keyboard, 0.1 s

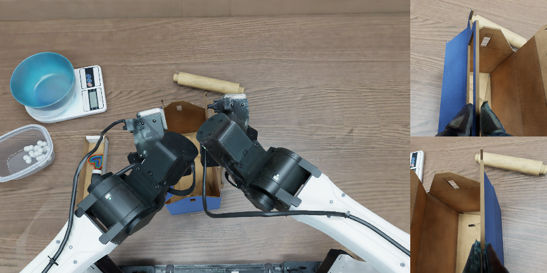R 13 650 259, -30 69 66, 95 25 17, 3. L -83 651 233, 5 70 71, 96 -23 15, 5. Camera 900, -1 93 36, 100 1 0

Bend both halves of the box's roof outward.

R> d6 w1 x3 L> d6 w1 x5
